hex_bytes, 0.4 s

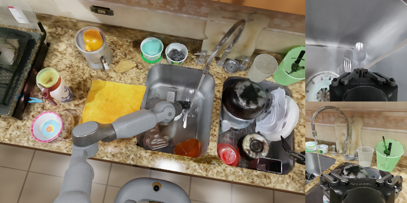R 541 842 172, -19 29 94, 98 -2 21, 102. L 206 1178 414, 52 74 42, 85 -43 -29, 7. Camera 1265, 0 94 33, 100 0 0

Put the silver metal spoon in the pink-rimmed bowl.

8008008008008008000009F9733375506832797FFF
